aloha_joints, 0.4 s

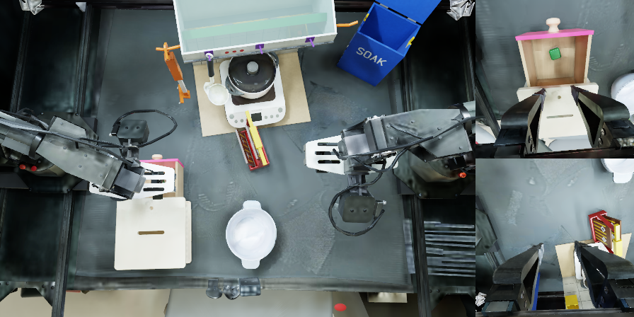R joints 10 -12 18 0 82 -79, -48 -174 205, 1 1 -100, 0 100 1, 43. L joints -21 -10 29 1 71 -114, -104 204 147, 2 0 -100, 3 -100 0, 35. Camera -177 14 870, 20 0 -98, 2 -100 0
[-0.361, -0.183, 0.512, 0.016, 1.246, -1.984, 0.55, 0.167, -0.207, 0.318, 0.000, 1.431, -1.378, 0.67]

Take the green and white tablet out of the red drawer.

[-0.272, -0.145, 0.633, 0.016, 1.098, -1.930, 0.57, 0.167, -0.207, 0.318, 0.000, 1.431, -1.378, 0.68]
